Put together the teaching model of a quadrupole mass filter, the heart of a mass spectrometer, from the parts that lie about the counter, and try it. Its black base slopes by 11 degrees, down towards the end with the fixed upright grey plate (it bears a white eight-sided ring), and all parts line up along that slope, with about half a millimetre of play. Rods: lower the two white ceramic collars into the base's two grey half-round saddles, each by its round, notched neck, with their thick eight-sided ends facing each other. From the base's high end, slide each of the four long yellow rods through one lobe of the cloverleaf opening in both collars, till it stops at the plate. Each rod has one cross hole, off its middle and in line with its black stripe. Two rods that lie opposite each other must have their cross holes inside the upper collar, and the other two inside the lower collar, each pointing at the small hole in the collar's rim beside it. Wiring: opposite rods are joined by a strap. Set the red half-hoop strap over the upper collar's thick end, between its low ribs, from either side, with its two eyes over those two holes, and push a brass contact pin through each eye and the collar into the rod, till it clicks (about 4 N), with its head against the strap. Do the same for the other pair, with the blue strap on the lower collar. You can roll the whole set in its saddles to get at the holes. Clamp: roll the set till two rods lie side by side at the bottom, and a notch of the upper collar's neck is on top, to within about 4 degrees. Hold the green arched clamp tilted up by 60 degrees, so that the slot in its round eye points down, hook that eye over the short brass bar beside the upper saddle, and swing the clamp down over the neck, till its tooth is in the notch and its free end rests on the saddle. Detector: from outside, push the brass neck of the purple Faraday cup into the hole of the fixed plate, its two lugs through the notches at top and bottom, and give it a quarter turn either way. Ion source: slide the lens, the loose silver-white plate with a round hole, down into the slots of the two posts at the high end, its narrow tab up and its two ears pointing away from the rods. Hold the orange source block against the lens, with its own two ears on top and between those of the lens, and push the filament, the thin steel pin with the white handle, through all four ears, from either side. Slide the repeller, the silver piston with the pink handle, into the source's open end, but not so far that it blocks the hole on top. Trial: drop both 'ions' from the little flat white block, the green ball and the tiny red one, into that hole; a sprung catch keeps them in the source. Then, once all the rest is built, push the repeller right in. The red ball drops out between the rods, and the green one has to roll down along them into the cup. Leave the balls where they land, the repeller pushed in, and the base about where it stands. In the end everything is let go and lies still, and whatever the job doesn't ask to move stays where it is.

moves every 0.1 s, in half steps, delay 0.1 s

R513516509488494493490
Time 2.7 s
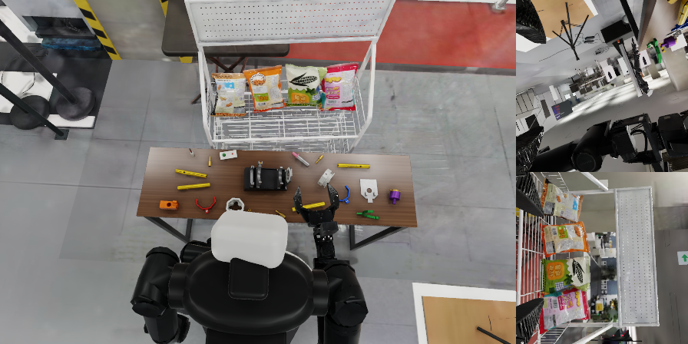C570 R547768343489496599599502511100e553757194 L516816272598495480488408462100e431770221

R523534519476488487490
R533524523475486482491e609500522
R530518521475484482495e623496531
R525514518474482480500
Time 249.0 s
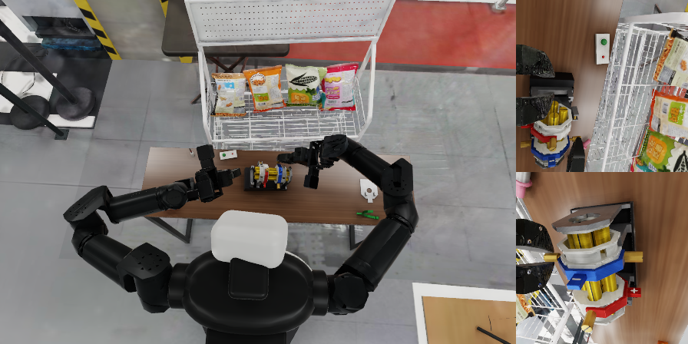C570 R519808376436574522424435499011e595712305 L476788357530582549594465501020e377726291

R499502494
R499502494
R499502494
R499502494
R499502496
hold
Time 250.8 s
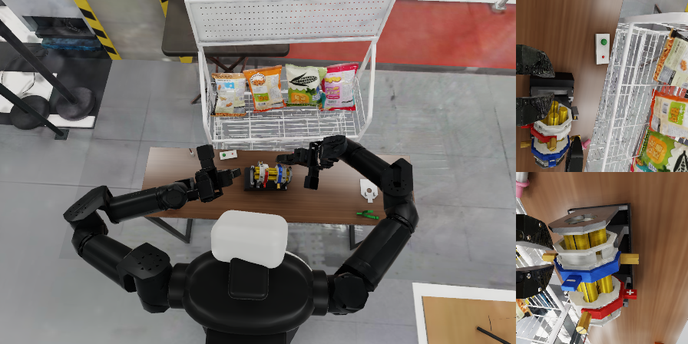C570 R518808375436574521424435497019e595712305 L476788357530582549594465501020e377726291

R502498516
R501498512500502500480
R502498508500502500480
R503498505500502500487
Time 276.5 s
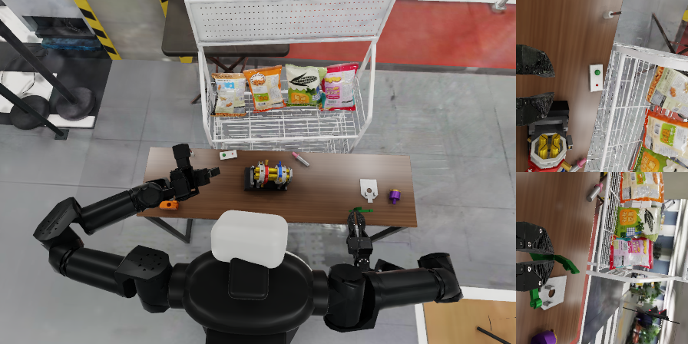C570 R593808323505525597598482500007e622724252 L456788358530582549594465501020e367715278

R455496509510474473494
R457500509509476471494
R459498510510476473494
R457498509510476473494
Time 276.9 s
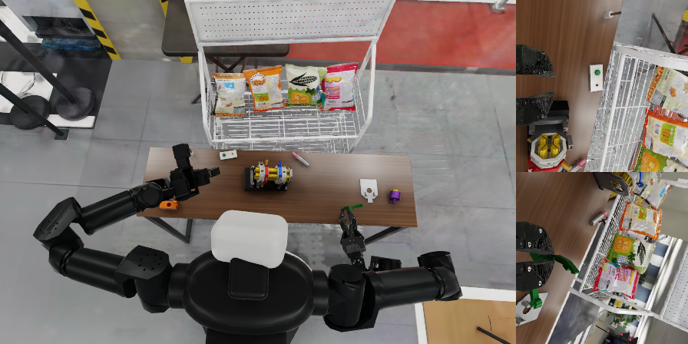C570 R583808324491519598591462516007e622724254 L456788358530582549594465501020e367715278

R457500509510476473494
R456498507508474473494
R458498506508474473494
R463498507510476473494
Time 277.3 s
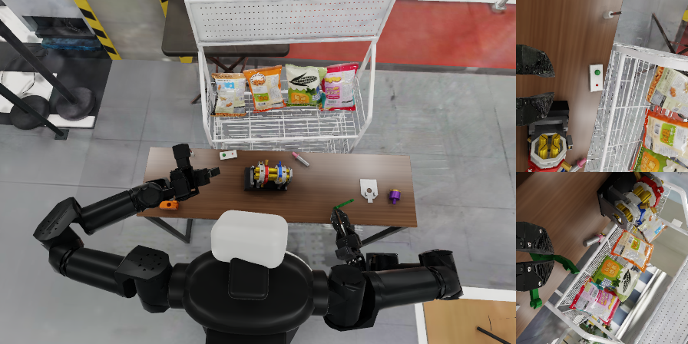C570 R574809325476517596577444529007e622723254 L456788358530582549594465501020e367715278

R461500508510476473494
R461500508510476473494
R461498508510474475494
R461498508510474475494
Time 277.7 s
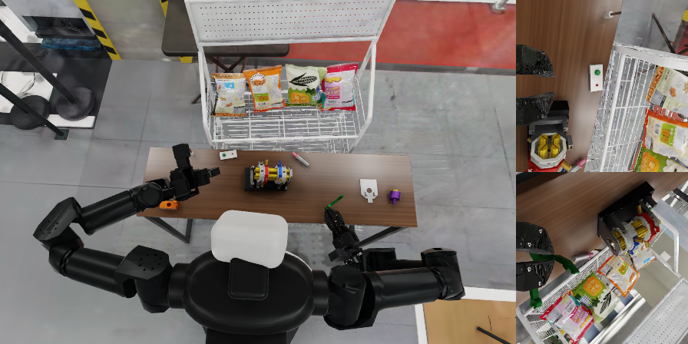C570 R566810325462518591558428538007e623721255 L456788358530582549594465501020e367715278

R463500509510476473494
R463500507510476473494
R463498507510476473494
R463498507510476473494
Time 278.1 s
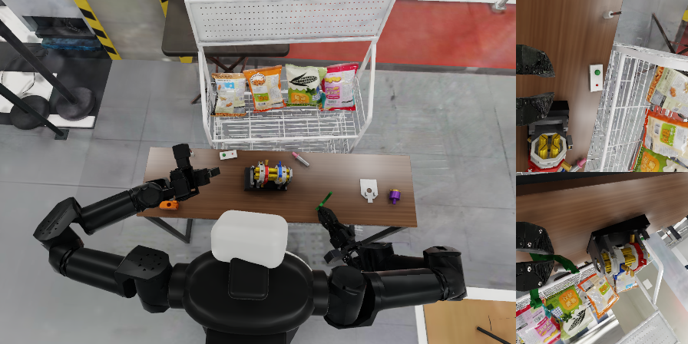C570 R558811326450522584534416542007e623719254 L456788358530582549594465501020e367715278

R477494506507486486494
R481496507505488488494
R478502503504484484494
R477498506506484484494
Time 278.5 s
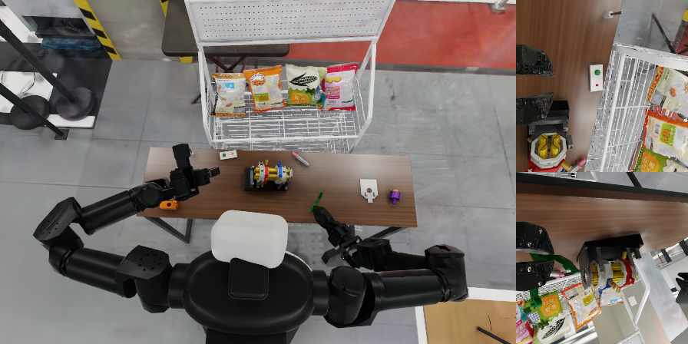C570 R553811326443526578517411542007e623718254 L456788358530582549594465501020e367715278

R487496505504492491494
R488496503504494493494
R486498502504490491494
R483498504504488491494
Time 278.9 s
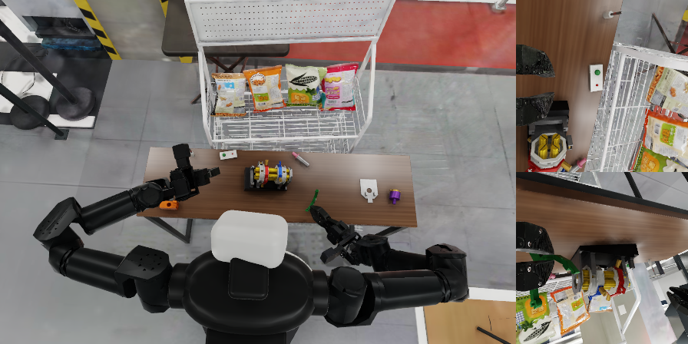C570 R550812327440529574507409541007e624717254 L456788358530582549594465501020e367715278

R485498506505490488494
R484498504505490488494
R488496503503494495494
R497496505
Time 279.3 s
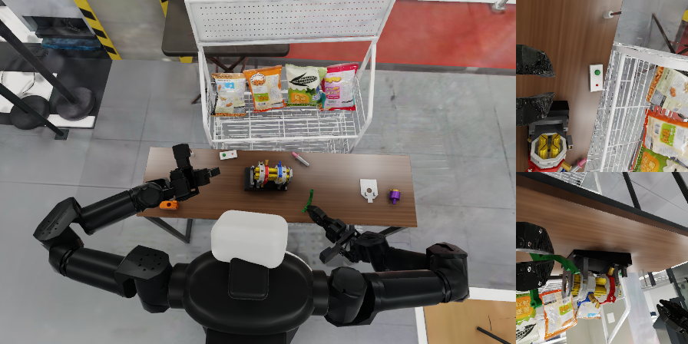C570 R547812327437532571497408539007e624716254 L456788358530582549594465501020e367715278

hold
hold
R484500502503490489494
R470504503507478478494
R461498508510474475494
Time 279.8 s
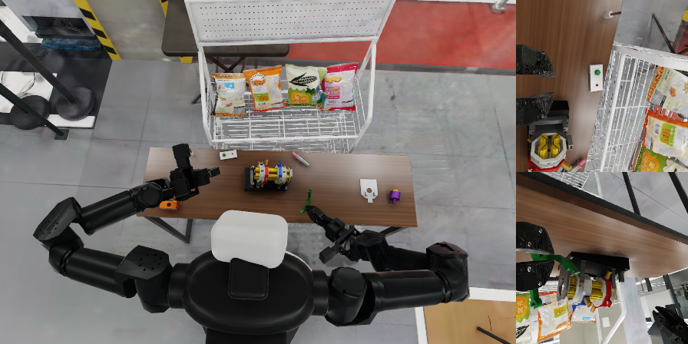C570 R545813327435535568489408537007e624716255 L456788358530582549594465501020e367715278

R463500507510474473494
R460498506510474475494
R461498508510476475494
R459500508510476475494
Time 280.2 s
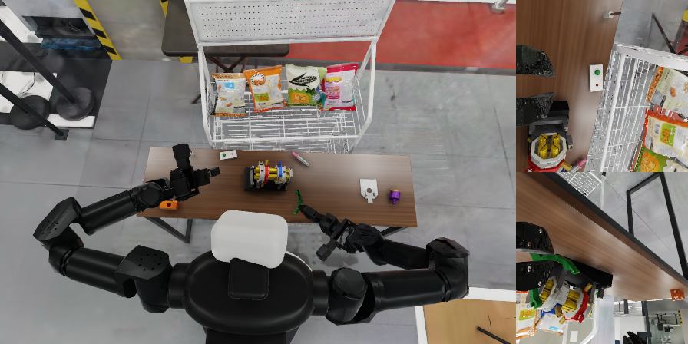C570 R538814327431545557465411528007e624716257 L456788358530582549594465501020e367715278

R458500506510474475494
R460500506510474473494
R458498505510474473494
R456498505508474475494
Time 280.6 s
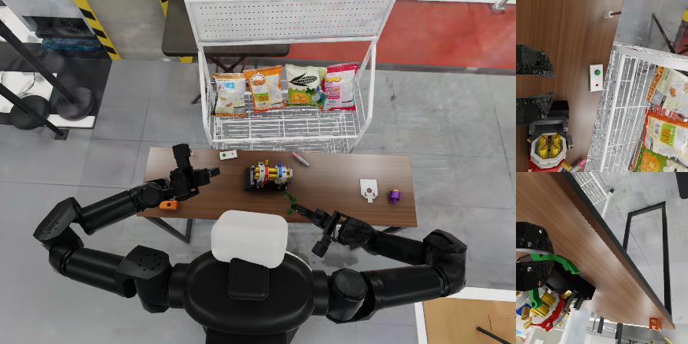C570 R531816328432556548443419514007e623716261 L456788358530582549594465501020e367715278

R456500505508474475494
R458500505510472475494
R455500503510472475494
R456500505510474473494
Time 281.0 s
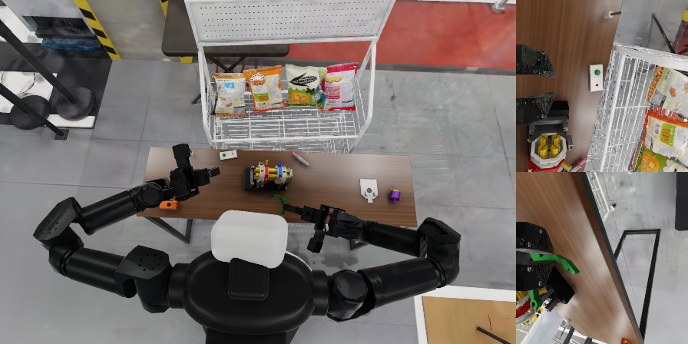C570 R524817329436566539427432497007e620716269 L456788358530582549594465501020e367715278

R456500505508474473494
R454500505508472475494
R454502507510472475494
R456504507510474473494
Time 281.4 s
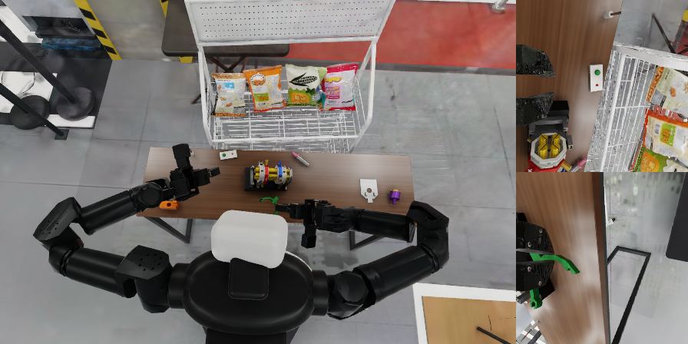C570 R515818329444577532417448479007e615717280 L456788358530582549594465501020e367715278

R459504508510474473494e451488576
R457504511510474473494e442484581
R459508510509474471494
R457508509510474473494
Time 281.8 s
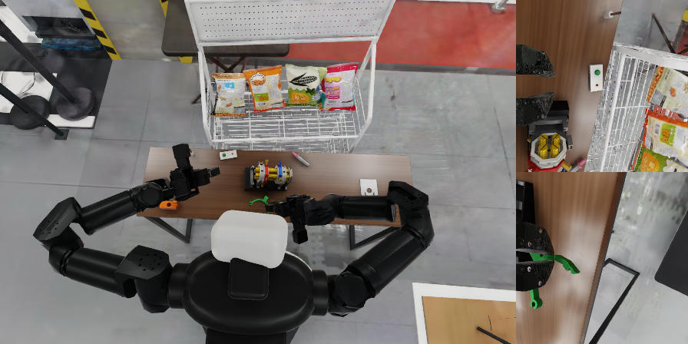C570 R506819330455585527414467461007e605715295 L456788358530582549594465501020e367715278

R453506512510474473494
R454506514508476473494
R456504513509480477494
R469502514508486483494
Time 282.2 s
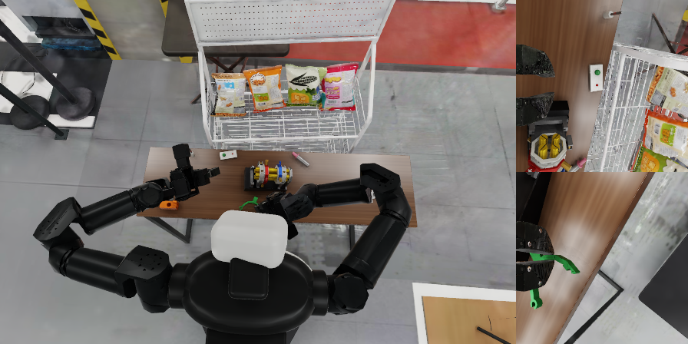C570 R497820330467591525418485444007e589713309 L456788358530582549594465501020e367715278

R475504508505488486494
R480502511503490489494
R480500511502492493494
R484502510502496493494
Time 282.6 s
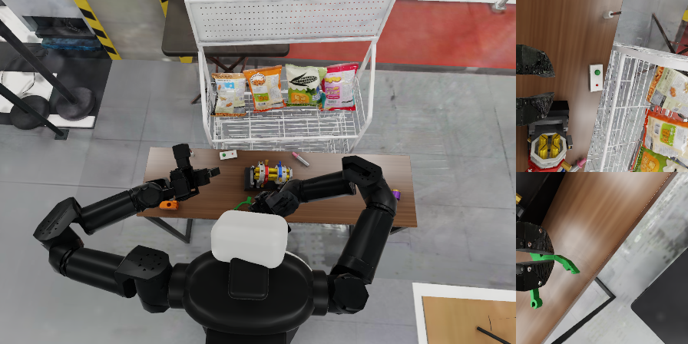C570 R491821331473593524423494437007e579712314 L456788358530582549594465501020e367715278

R485502508504496493494
R485502508504494493494
R487502507502494493494
R490500509501496496494
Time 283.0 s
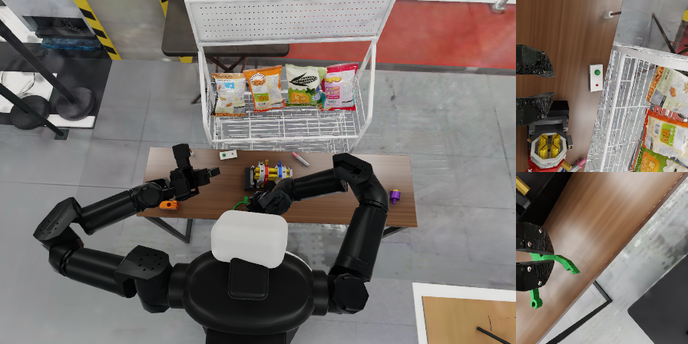C570 R488821331476594525425499433007e574712317 L456788358530582549594465501020e367715278

R494500508
R498500507
R499500504
hold
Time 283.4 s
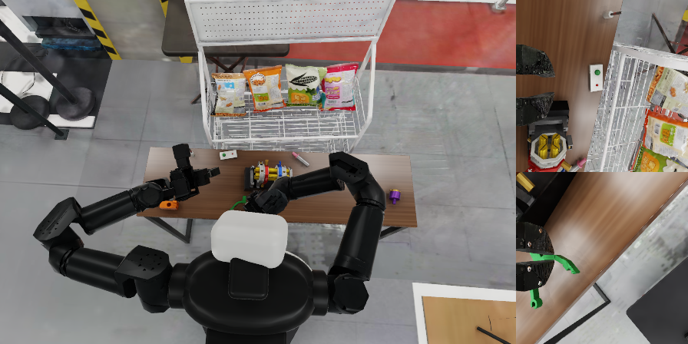C570 R487821332477594525426500432007e571711317 L456788358530582549594465501020e367715278

hold
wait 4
R500506502
R499512502
R499512502
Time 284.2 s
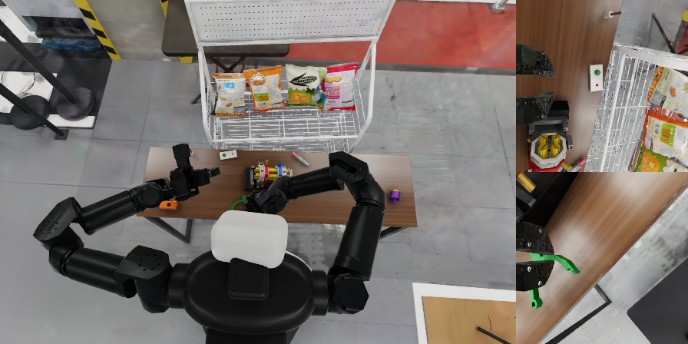C570 R487822333477594525426500433007e571711317 L456788358530582549594465501020e367715278

R500514500
R500516500
R502516500
R501512498
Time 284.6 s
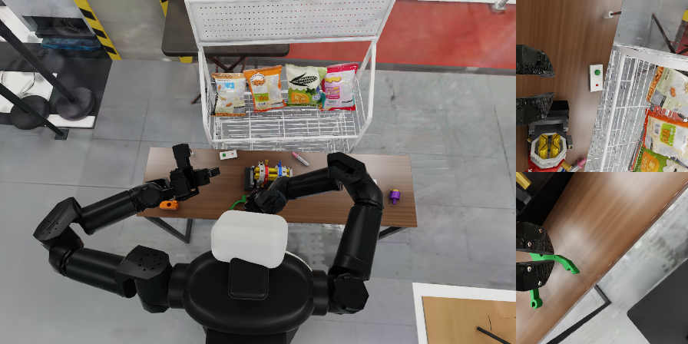C570 R487824333477594525426500432007e570713317 L456788358530582549594465501020e367715278

R500508500
R500508498e505518495
R502508500e507520494
R502506500
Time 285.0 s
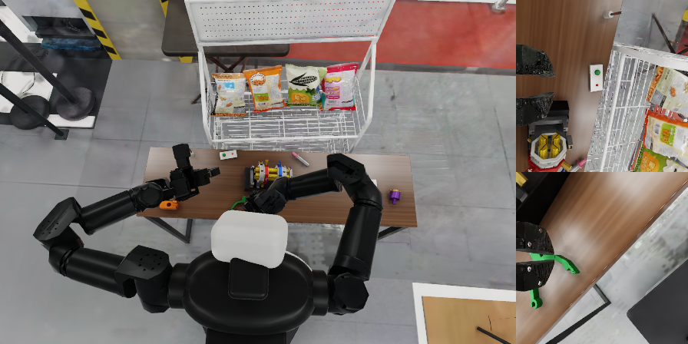C570 R487825333477594525426500432007e570714317 L456788358530582549594465501020e367715278

hold
hold
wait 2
R502500500500500500514
R502500500500500500508
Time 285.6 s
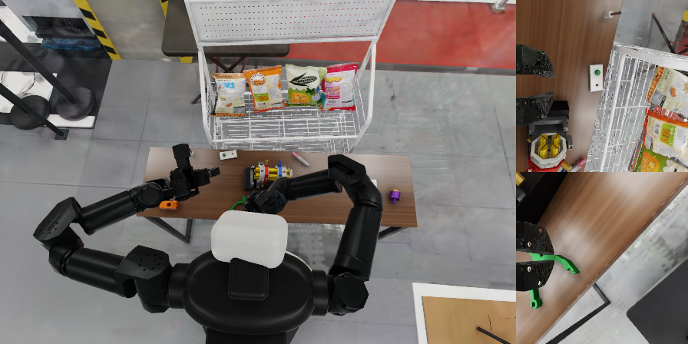C570 R487826333477594525426500433007e571716317 L456788358530582549594465501020e367715278

R502500500500500500506
hold
hold
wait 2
R506472490 L509498496502514501514
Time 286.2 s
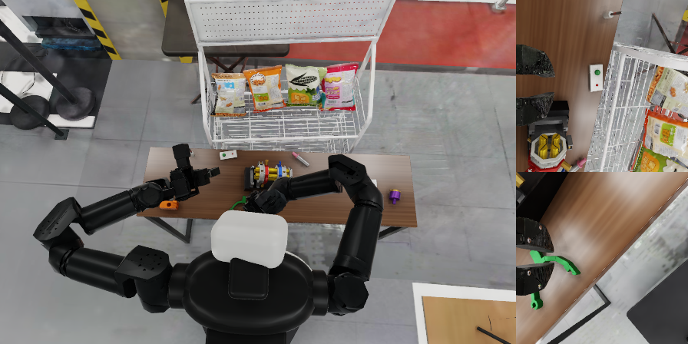C570 R487826333477594525426500433014e571715317 L456788358530582549594465501020e367715278

R512444482 L520498491505528505514
R505452488 L510496499505520503511
R509454485 L511496501505518503500
R521444478 L512500497505522505500
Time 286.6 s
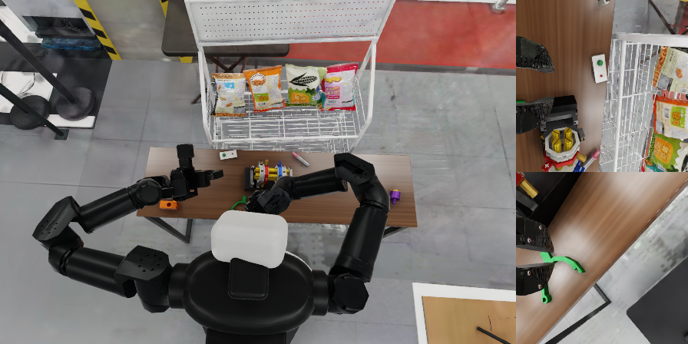C570 R489818331478594525426500433014e575711316 L459788356535582546594467486033e367714278

R519438479 L514498498505522503500
R524446473 L514498498505522503500
R534450464 L512498499507522502500
R540452461 L514500498507524502500
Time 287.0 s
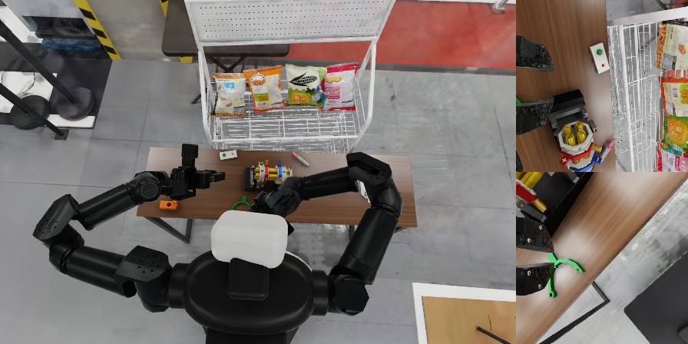C570 R495808326478594525426500433014e583705313 L462788354540581542591471470034e367714280

R541454459 L512500499505524503500
R545458458 L513498501505524503500
R547462457 L513498501505522505500
R549464457 L512500499505522505500
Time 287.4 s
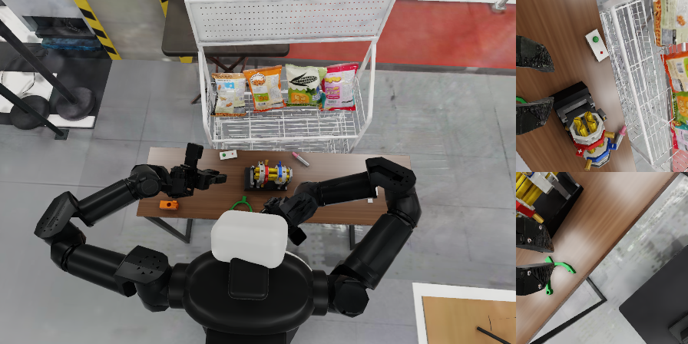C570 R504799319477594525426500433014e594700307 L464789353545581537584474453034e368713282

R548464455 L514500498507524502500
R546466455 L513500501507524502500
R546464455 L514500498505526503500
R545464460 L514500498505526503500
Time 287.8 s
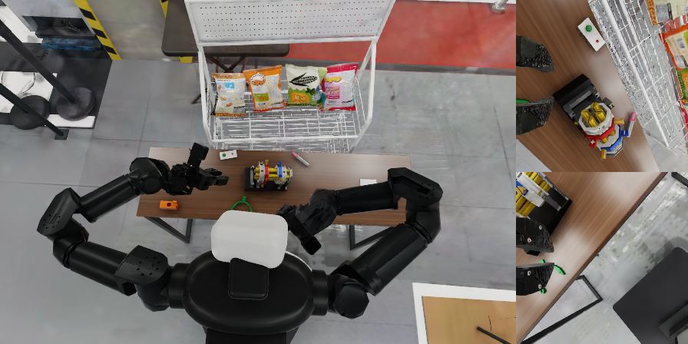C570 R514792311477594525426500433014e605697297 L466789352550581532575478438034e370714284

R535470468 L511500501507522502500
R516484483 L512502499507526504500
R502496493 L515504494507532504500
L517502496507536504500
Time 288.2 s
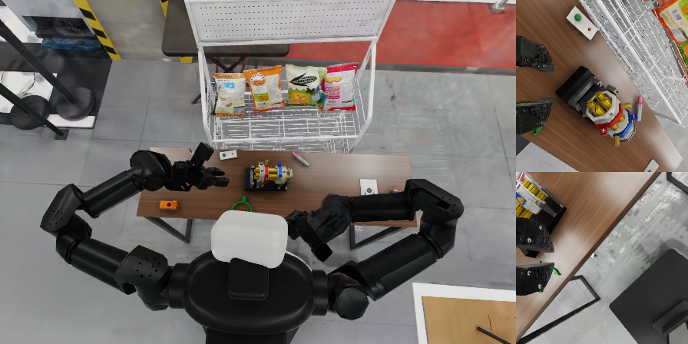C570 R520787306477594525426500433014e611695289 L469790351553581525562483423034e371714287

L515506494506536507500e516512523
L517506496508536506500e516514523
L521504495507536504500
L516506492507536504500
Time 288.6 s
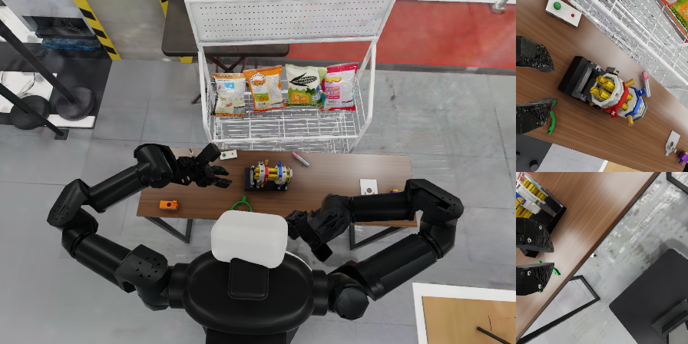C570 R520787306477594525426500433014e611695289 L471791350555582515540490409034e374715291

L517506494507536504500
L515508492508536506500
L515508492508536506500
L509506496503520503500
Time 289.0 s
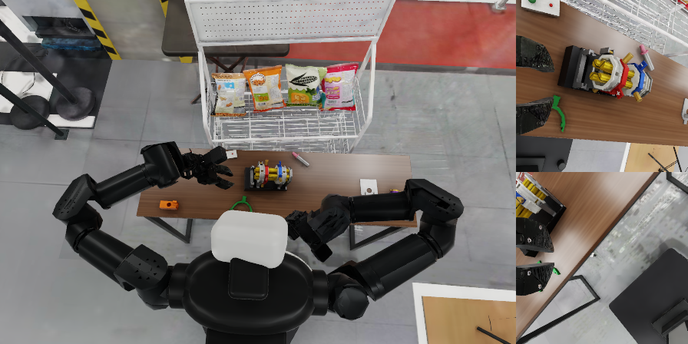C570 R520787306477594525426500433014e611695289 L474792348554584505515496401034e377715295

L507508496503518503500
L509508496505528505500
L509506496503522503500
L509506496503522503500
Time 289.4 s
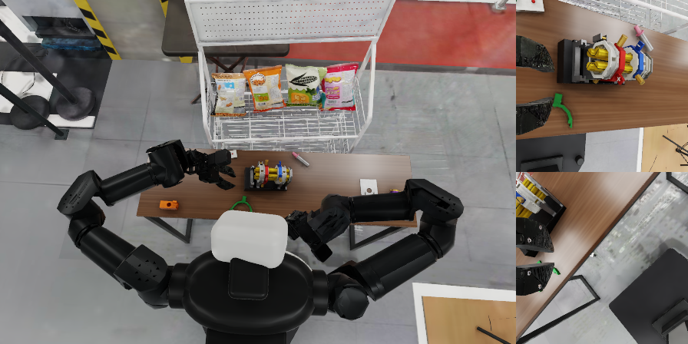C570 R520787306477594525426500433014e611695289 L476793347552585499499499400034e379715298

L509508496505528505500
L507508496505522503500
L504506499502508501500e505508503
hold
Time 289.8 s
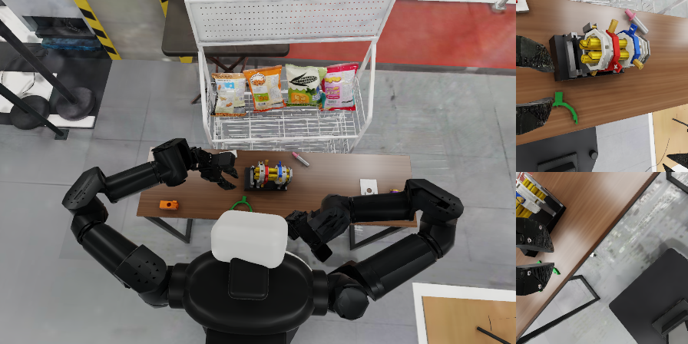C570 R520787306477594525426500433014e611695289 L477794347550586494484502401034e380715300

L503500497
L503500497
L503500497
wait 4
L507504496502516501500
L509508494505532505500
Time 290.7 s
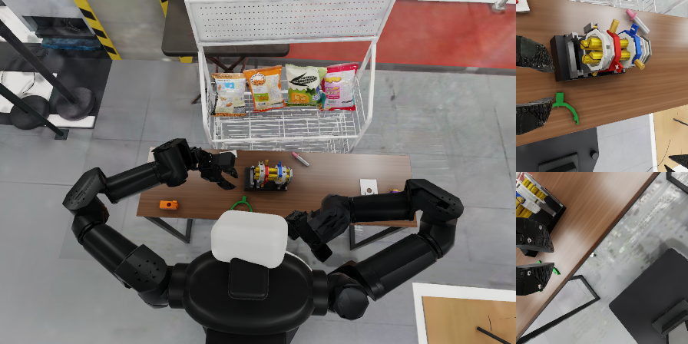C570 R520788306477594525426500433014e611695289 L478795346549587492479503402034e381716301

L507512496506536507500
L508512498508534506500
L508514498508534506500
L505514497506536507500
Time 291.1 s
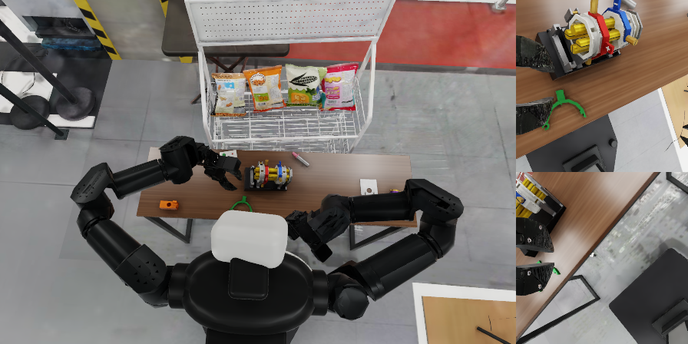C570 R520788306477594525426500433014e611695289 L479796345543589486457506410034e385716304

L506514499506534507500
L506514499508534506500
L505514497508536506500
L504516499508536506500e527512518
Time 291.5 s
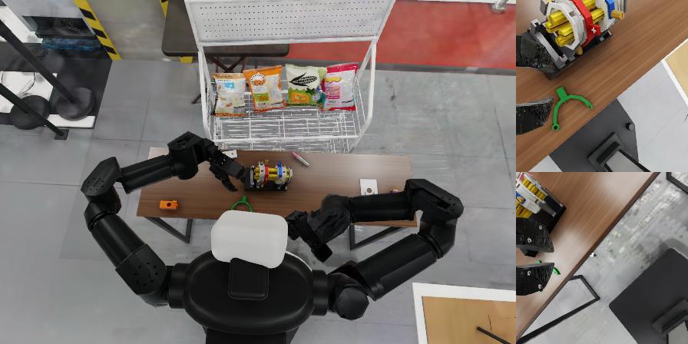C570 R520788306477594525426500433014e611695289 L481799343535591480434509425034e390716309

L504516501508534506500e529514517
L508516498505534505500
L505516497506534507500
L504518499508534506500
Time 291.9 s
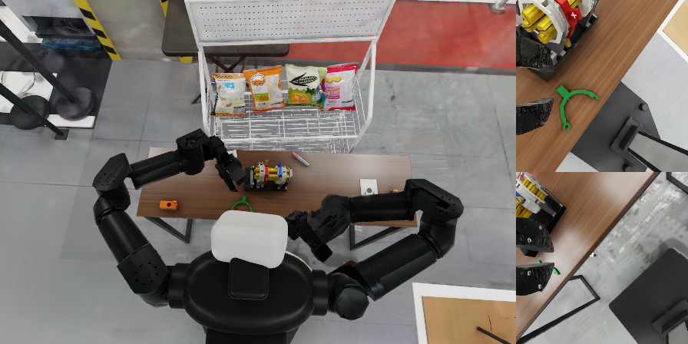C570 R520788306477594525426500433014e611695289 L482802342524594476415509448034e396718313

L504518499508536506500
L502520500508534506500
L504520499508534506500
L502520500506536507500
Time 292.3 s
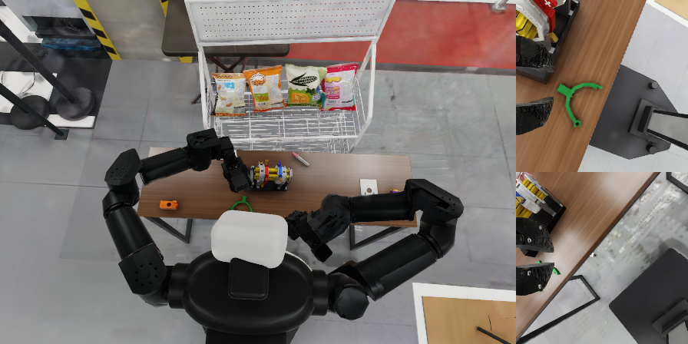C570 R520788306477594525426500433014e611695289 L483805342516596477405508469034e402718316

Re503512497 L502520500506536507500
Re503512497 L500520502508534508500
L500522500508534506500e536514512
L502522500508534506500e535516508
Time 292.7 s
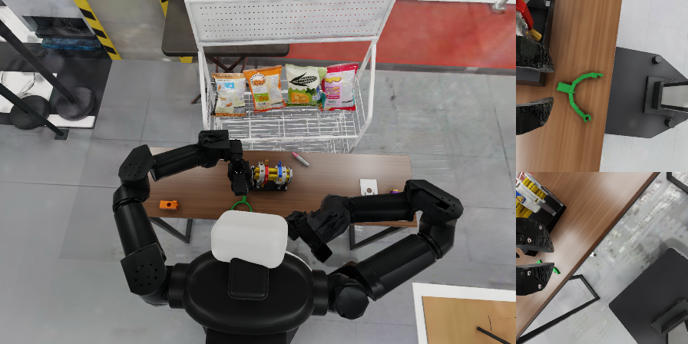C570 R520787305477594525426500432014e611697289 L483809341505598479400504496034e410719319

L502516500503520503500
L504512499500510502500
L497514503502508501500
L498516499502508501500
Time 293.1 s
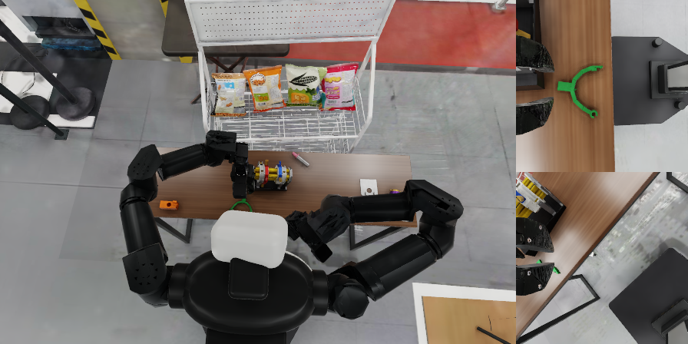C570 R520787305477594525426500432014e612697289 L484812341500598481401502510034e414721321

L497516497500508502500
L500516498500508502500
L500516498500508502500
L498508499
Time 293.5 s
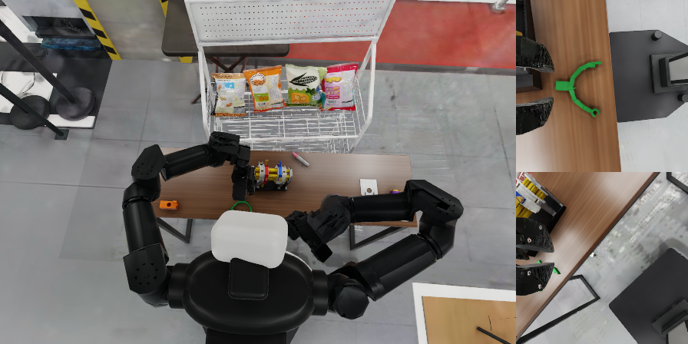C570 R520787305477594525426500433014e612697289 L484815341498598482401501516034e416722321

L498504500
hold
hold
hold
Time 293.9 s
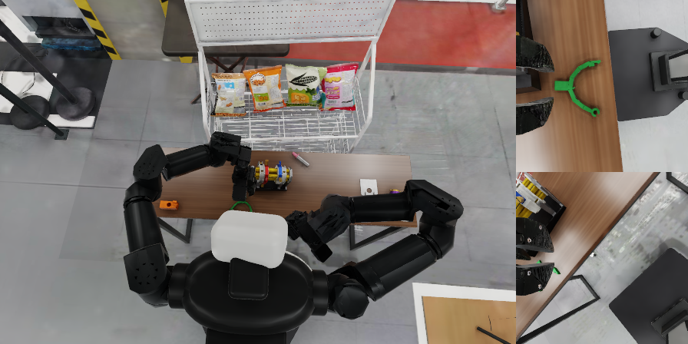C570 R520787305477594525426500433014e612697289 L484816340498598482402501518034e417722321

hold
L498518500
L498532499502500501500
L497532495
L499526494
L499520496
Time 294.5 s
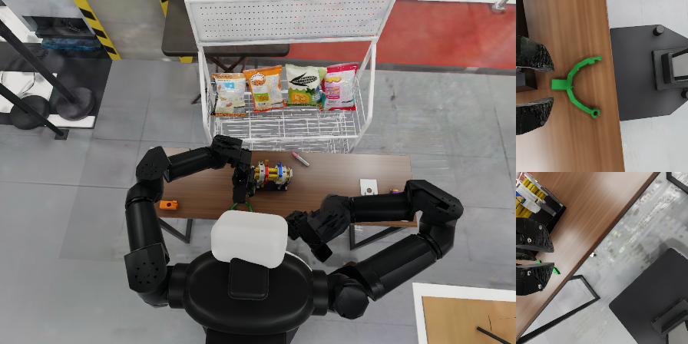C570 R520787305477594525426500433014e612697289 L483821340497599483402500518034e418724321

L499518496
L499516496
L500512498
L500510498
